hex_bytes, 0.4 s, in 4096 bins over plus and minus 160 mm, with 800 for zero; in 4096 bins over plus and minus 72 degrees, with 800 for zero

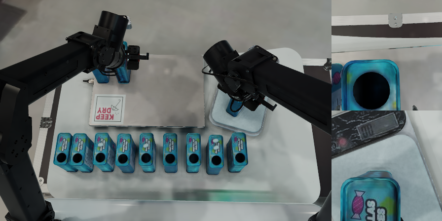R 169 757 338, 27 91 31, 77 -1 -63, 35. L -153 765 447, 3 89 46, 100 1 -7, 51. Camera 872, -4 93 36, 100 4 0

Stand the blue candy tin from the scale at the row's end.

8588D070D8288017AABCD8047FF8008008008006BF
